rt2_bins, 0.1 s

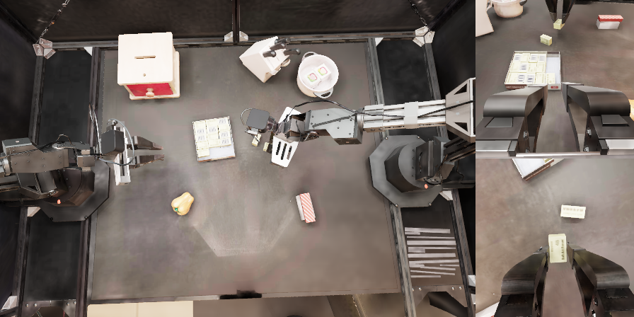R 75 -84 60, 4 33 -94, 95 -32 -7, 19. L 55 205 123, 10 -90 -43, -99 -11 1, 13. Camera -146 15 917, 22 -1 -98, -4 -100 0

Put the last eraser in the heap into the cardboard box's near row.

0 127 139 128 127 128 138 233 128 128 128 128 128 128 194
